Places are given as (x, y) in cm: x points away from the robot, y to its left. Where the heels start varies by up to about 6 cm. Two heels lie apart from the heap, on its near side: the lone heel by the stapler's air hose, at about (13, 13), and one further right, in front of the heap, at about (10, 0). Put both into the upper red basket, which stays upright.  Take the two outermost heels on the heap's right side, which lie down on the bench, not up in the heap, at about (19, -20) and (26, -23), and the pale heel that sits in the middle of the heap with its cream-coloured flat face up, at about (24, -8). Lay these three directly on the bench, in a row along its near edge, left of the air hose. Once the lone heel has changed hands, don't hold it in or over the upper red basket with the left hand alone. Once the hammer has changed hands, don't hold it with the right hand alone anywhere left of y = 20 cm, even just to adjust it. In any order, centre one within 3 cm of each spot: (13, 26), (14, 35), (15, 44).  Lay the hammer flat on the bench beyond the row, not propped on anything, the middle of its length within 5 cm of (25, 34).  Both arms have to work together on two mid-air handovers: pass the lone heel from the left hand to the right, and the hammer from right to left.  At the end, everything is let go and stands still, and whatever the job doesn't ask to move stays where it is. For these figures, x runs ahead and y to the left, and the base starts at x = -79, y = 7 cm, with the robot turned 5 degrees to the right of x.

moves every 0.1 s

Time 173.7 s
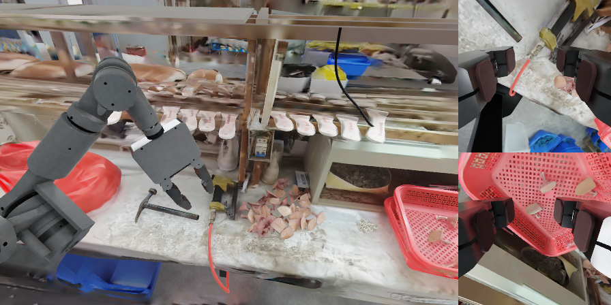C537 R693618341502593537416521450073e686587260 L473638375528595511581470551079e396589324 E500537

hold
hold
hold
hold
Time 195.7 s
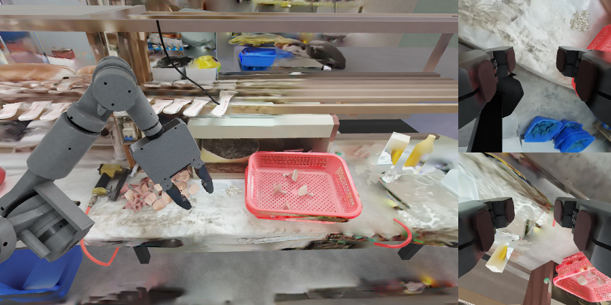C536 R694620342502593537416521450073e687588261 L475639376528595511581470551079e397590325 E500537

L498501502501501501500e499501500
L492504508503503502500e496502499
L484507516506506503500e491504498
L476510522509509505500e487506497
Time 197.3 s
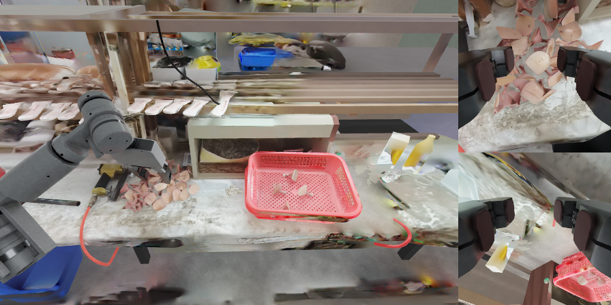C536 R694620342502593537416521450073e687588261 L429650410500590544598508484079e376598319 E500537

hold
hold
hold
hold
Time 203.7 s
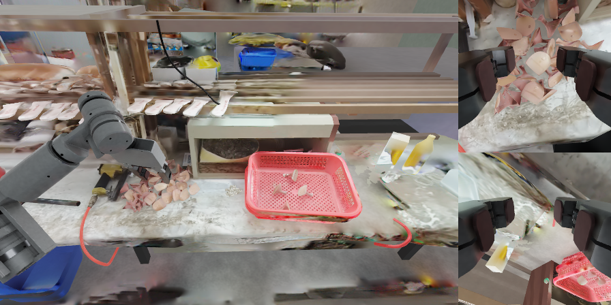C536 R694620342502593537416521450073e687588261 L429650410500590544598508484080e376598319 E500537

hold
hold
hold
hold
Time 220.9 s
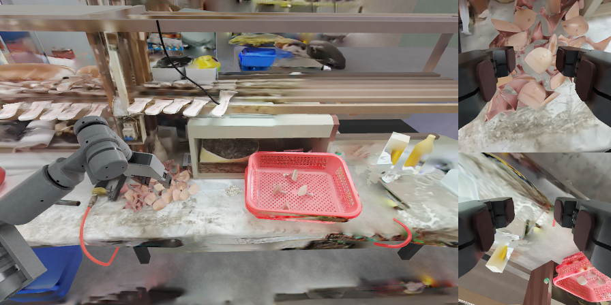C536 R694620342502593537416521450073e687588261 L428657410502586550599507485076e372607313 E500537

hold
hold
hold
hold
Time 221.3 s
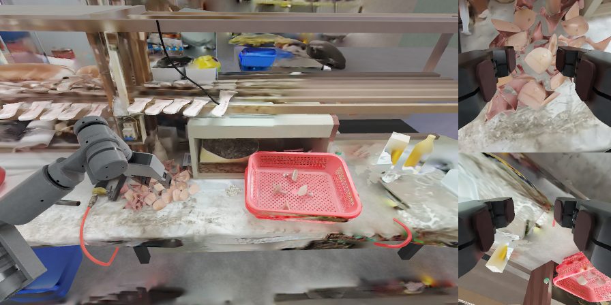C536 R694620342502593537416521450073e687588261 L428657410502586550599507485075e372607313 E500537

hold
hold
hold
hold
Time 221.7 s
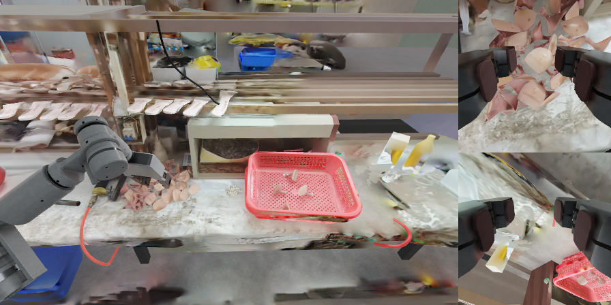C536 R694620342502593537416521450073e687588261 L428657410502586550599507485075e372607313 E500537

hold
hold
hold
hold
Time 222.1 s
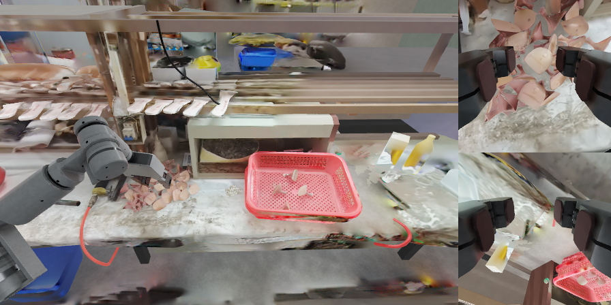C536 R694620342502593537416521450073e687588261 L428657410502586550599507485076e372607313 E500537

hold
hold
hold
hold
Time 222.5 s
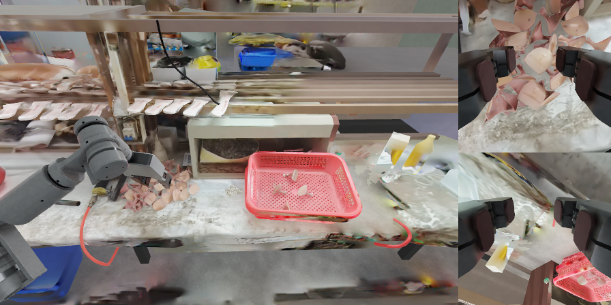C536 R694620342502593537416521450073e687588261 L428657410502586550599507485075e372607313 E500537

hold
hold
hold
hold
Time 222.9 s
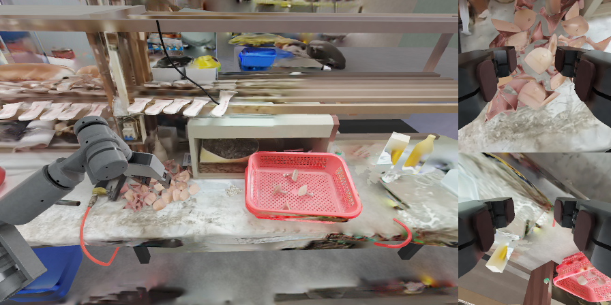C536 R694620342502593537416521450073e687588261 L428657410502586550599507485075e372607313 E500537

hold
hold
hold
hold
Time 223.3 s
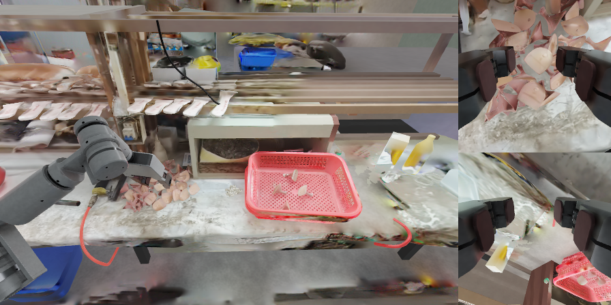C536 R694620342502593537416521450073e687588261 L428657410502586550599507485076e372607313 E500537

hold
hold
hold
hold
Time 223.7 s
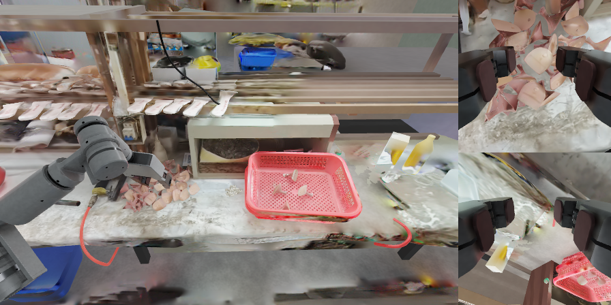C536 R694620342502593537416521450073e687588261 L428657410502586550599507485075e372607313 E500537

hold
hold
hold
hold
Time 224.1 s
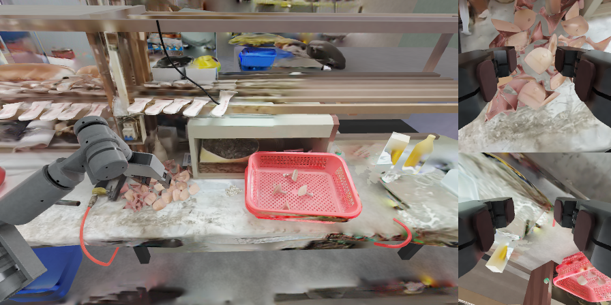C536 R694620342502593537416521450073e687588261 L428657410502586550599507485075e372607313 E500537

hold
hold
hold
hold
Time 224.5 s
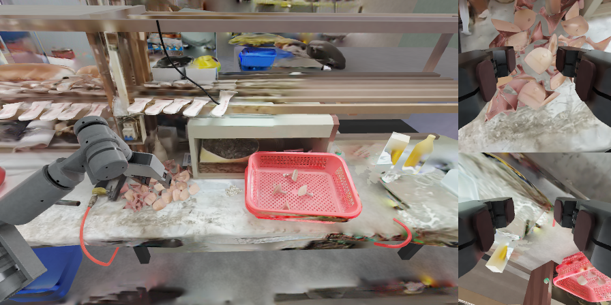C536 R694620342502593537416521450073e687588261 L428657410502586550599507485076e372607313 E500537

hold
hold
hold
hold
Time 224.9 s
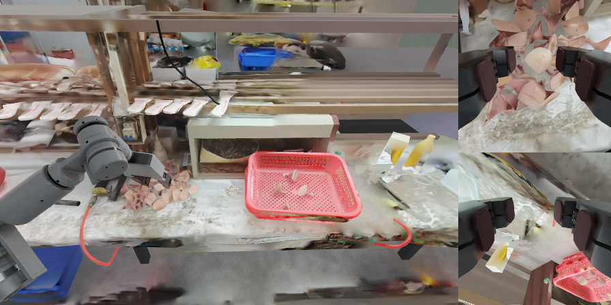C536 R694620342502593537416521450073e687588261 L428657410502586550599507485075e372607313 E500537

hold
hold
hold
hold
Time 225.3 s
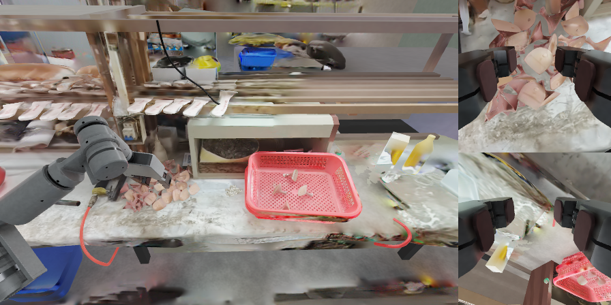C536 R694620342502593537416521450073e687588261 L428657410502586550599507485075e372607313 E500537

hold
hold
hold
hold
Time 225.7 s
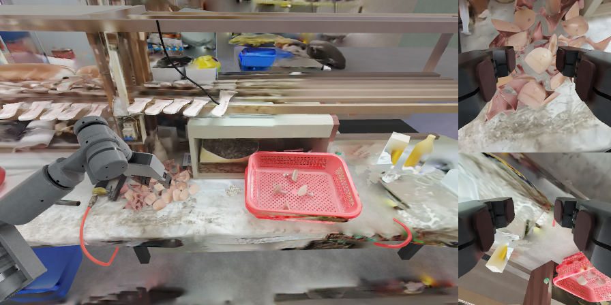C536 R694620342502593537416521450073e687588261 L428657410502586550599507485076e372607313 E500537

hold
hold
hold
hold
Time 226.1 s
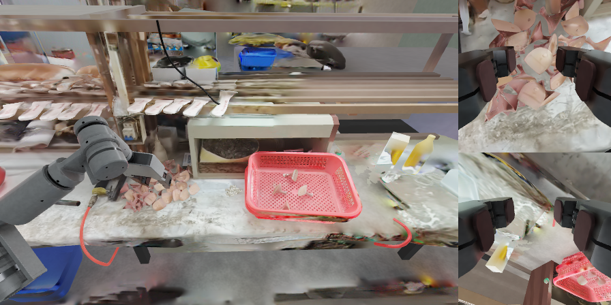C536 R694620342502593537416521450073e687588261 L428657410502586550599507485075e372607313 E500537

hold
hold
hold
hold
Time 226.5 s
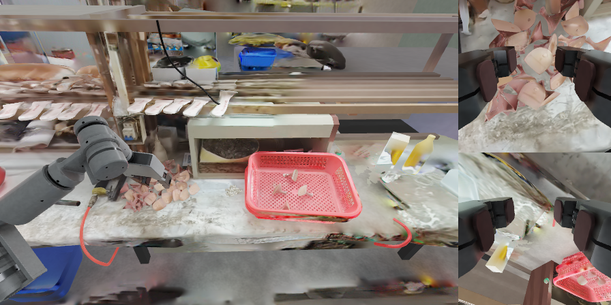C536 R694620342502593537416521450073e687588261 L428657410502586550599507485075e372607313 E500537

hold
hold
hold
hold
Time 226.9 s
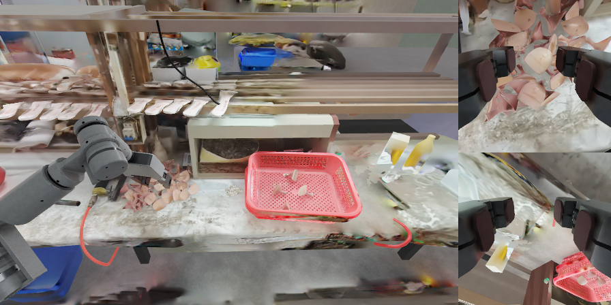C536 R694620342502593537416521450073e687588261 L428657410502586550599507485076e372607313 E500537

hold
hold
hold
hold
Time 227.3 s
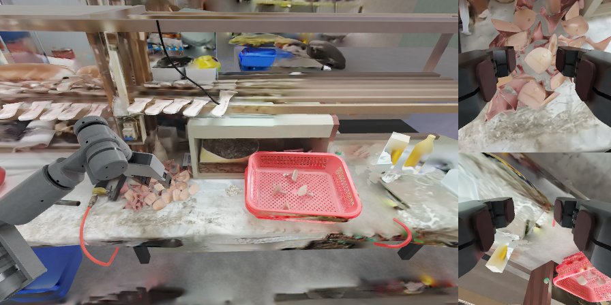C536 R694620342502593537416521450073e687588261 L428657410502586550599507485075e372607313 E500537

hold
hold
hold
hold
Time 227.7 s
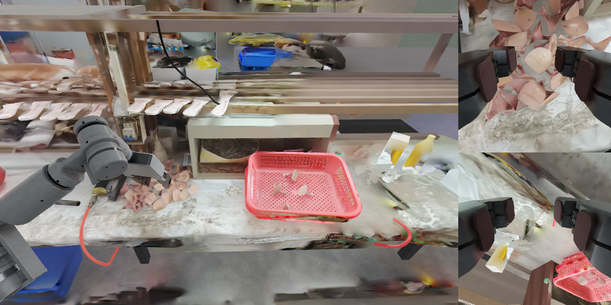C536 R694620342502593537416521450073e687588261 L428657410502586550599507485075e372607313 E500537

hold
hold
hold
hold
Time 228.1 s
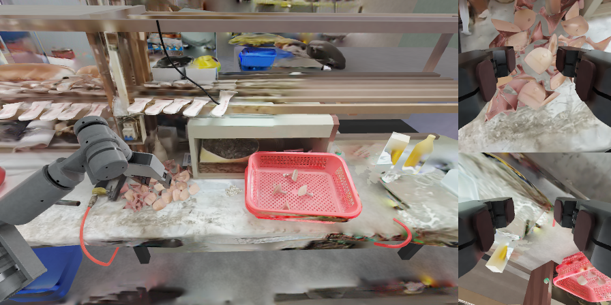C536 R694620342502593537416521450073e687588261 L428657410502586550599507485076e372607313 E500537

hold
hold
hold
hold
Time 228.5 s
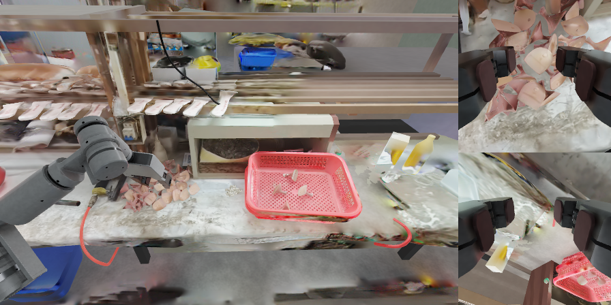C536 R694620342502593537416521450073e687588261 L428657410502586550599507485075e372607313 E500537

hold
hold
hold
hold
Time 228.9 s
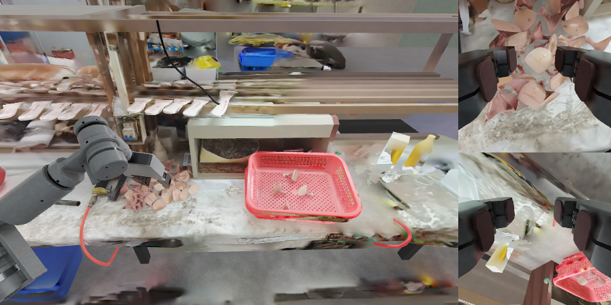C536 R694620342502593537416521450073e687588261 L428657410502586550599507485075e372607313 E500537

hold
hold
hold
hold
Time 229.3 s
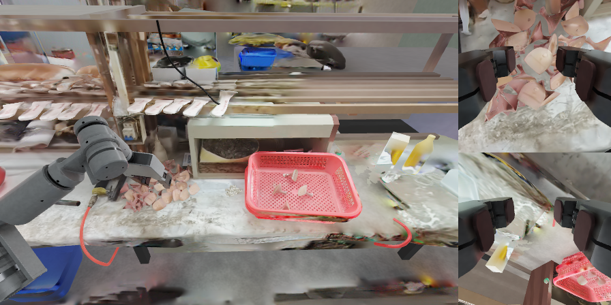C536 R694620342502593537416521450073e687588261 L428657410502586550599507485076e372607313 E500537

hold
hold
hold
hold
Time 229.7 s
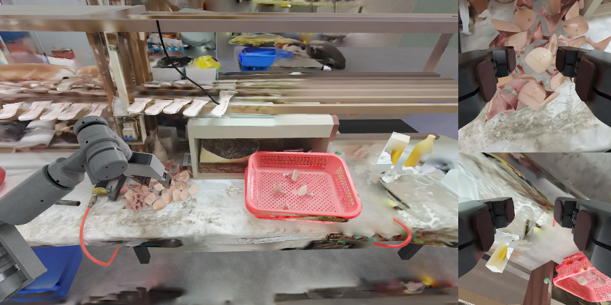C536 R694620342502593537416521450073e687588261 L428657410502586550599507485075e372607313 E500537

hold
hold
L500501500
L500502500
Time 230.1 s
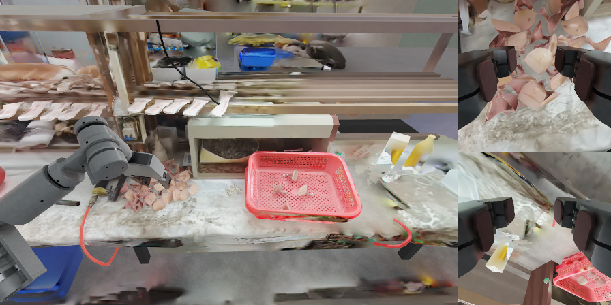C536 R694620342502593537416521450073e687588261 L428657410502586550599507485075e372607313 E500537

L500502499
L500503499501500500500
L500503500
L500503500
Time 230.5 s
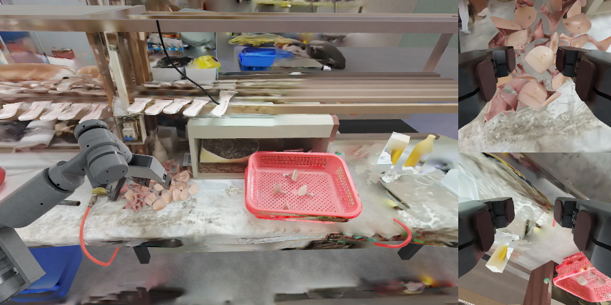C536 R694620342502593537416521450073e687588261 L428658409501586551599507485076e372608312 E500537

L500503500
L500503500
L500503500
hold
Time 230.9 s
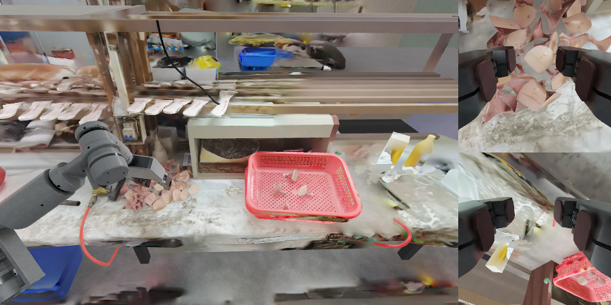C536 R694620342502593537416521450073e687588261 L428659410501586551599507485075e372609312 E500537

L500502500
L500502500
L500503499
L500503500
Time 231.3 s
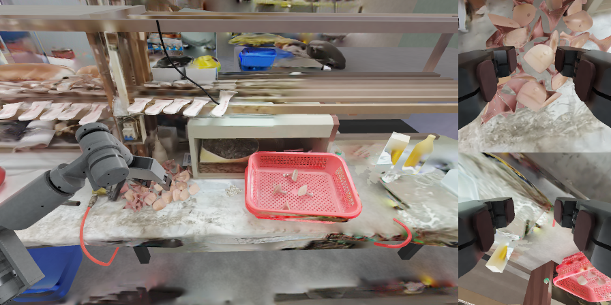C536 R694620342502593537416521450073e687588261 L428660409501586551599507485075e371609311 E500537

L500503500
hold
L500502499
L500503499499500501500
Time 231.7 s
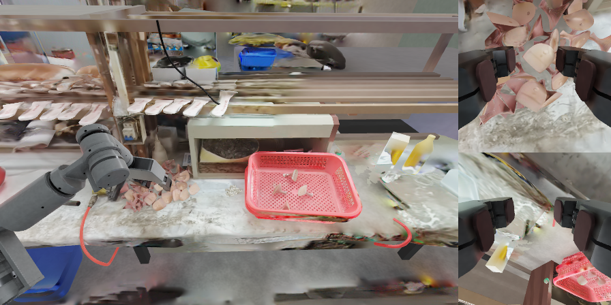C536 R694620342502593537416521450073e687588261 L428661409501586551599507485076e372610311 E500537

L500503499e507501502
hold
L501501499498500500500
L500501498497500500500
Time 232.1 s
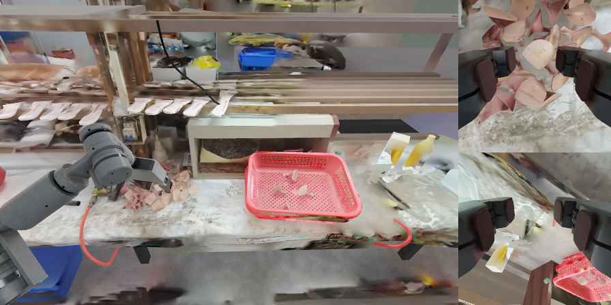C536 R694620342502593537416521450073e687588261 L429662409501587549599508485075e373610312 E500537

L500499499497499499500
L500500499497499500500
L501500499497500500500
L501501498496500500500
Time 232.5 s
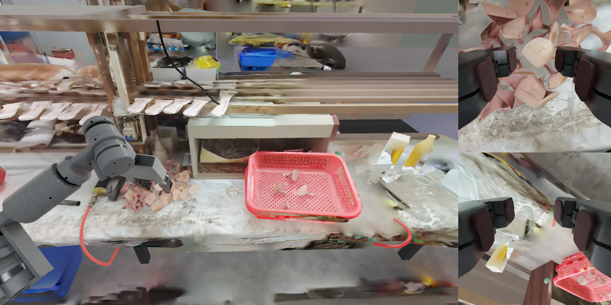C536 R694620342502593537416521450073e687588261 L429663408501590544599506485075e375607314 E500537

L500501498495500499500
L500500499495500499500
L499499500496499500500
L500500500494500500500
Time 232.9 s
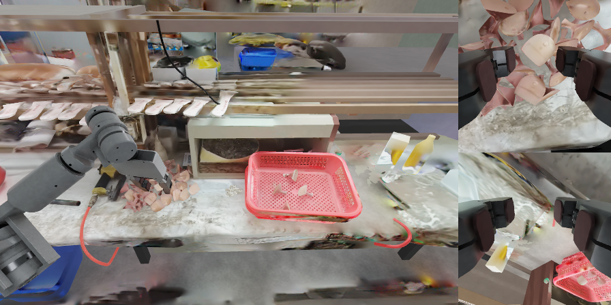C536 R694620342502593537416521450073e687588261 L428663407501593537599505485076e378603317 E500537

L501501499492500500500
L501499501492499501500
L501499501491499501500
L501500501491500501500
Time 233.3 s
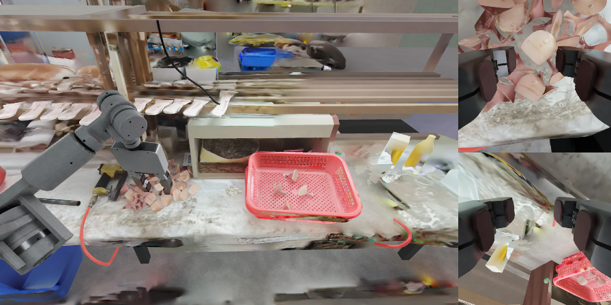C536 R694620342502593537416521450073e687588261 L428664407500597525599504485075e384594322 E500537

L502500501491500501500
L502500501491499501500
L501499501492499501500
L501500502495500501500
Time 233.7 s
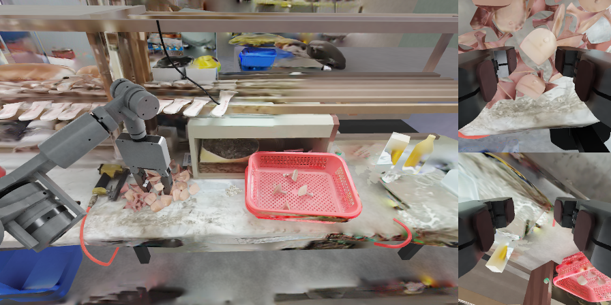C536 R694620342502593537416521450073e687588261 L428664407498599512599504485075e392584327 E500537

L501500502496500501500e518488504
Le512495502
L502500500
hold
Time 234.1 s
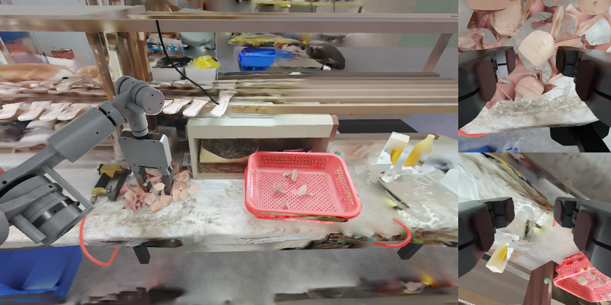C536 R694620342502593537416521450073e687588261 L429665407497599510599505485076e396581328 E500537

hold
hold
hold
hold
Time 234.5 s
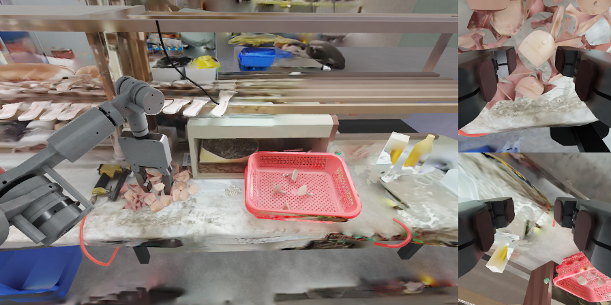C536 R694620342502593537416521450073e687588261 L429665407497599510599505485074e396581328 E500537

hold
hold
hold
hold
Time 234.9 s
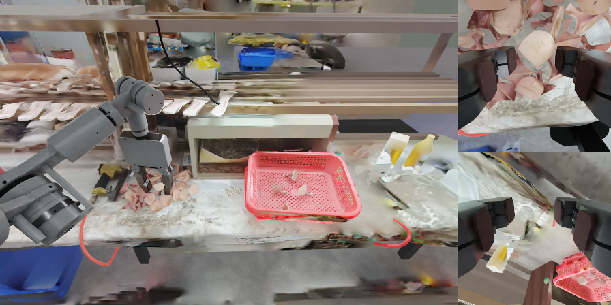C536 R694620342502593537416521450073e687588261 L428665407497599510599505485076e396581328 E500537

hold
hold
hold
hold
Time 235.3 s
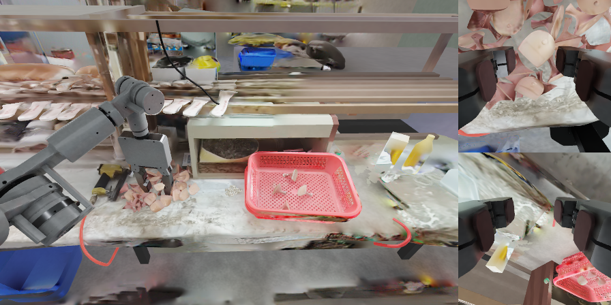C536 R694620342502593537416521450073e687588261 L428665407497599510599505485076e396581328 E500537

hold
hold
hold
hold
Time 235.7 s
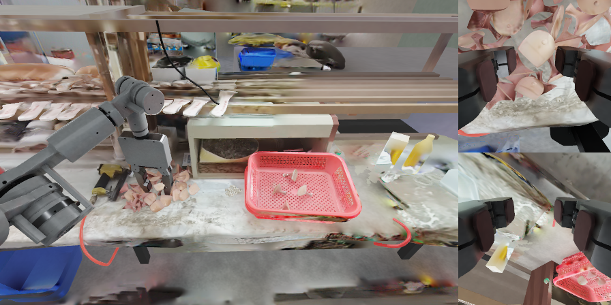C536 R694620342502593537416521450073e687588261 L428665407497599510599505485074e396581328 E500537

hold
hold
hold
hold
